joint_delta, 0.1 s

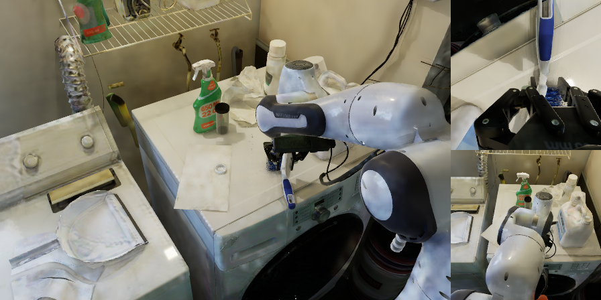R joints -4 6 -1 -117 1 122 12, 565 -44 135, -3 0 -100, 31 95 -1, 39. Camera -90 392 925, 68 -25 -69, -35 -94 0

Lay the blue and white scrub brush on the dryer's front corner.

R499501501472502545489501
